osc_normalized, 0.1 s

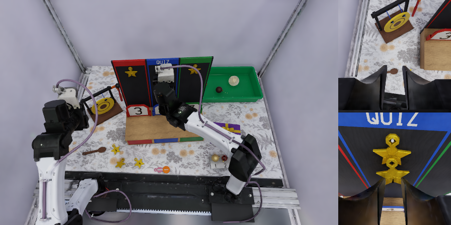R 402 18 327, 98 11 -15, 12 -99 5, 29. L 226 338 304, 81 12 -58, 14 -99 -1, 28. Camera -148 -20 999, 51 1 -86, 4 -100 1

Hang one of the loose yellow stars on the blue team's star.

[0.018, 0.006, -0.008, 0.012, -0.011, -0.001, 0.59, 0.000, 0.000, 0.000, 0.000, 0.000, 0.000, 0.33]
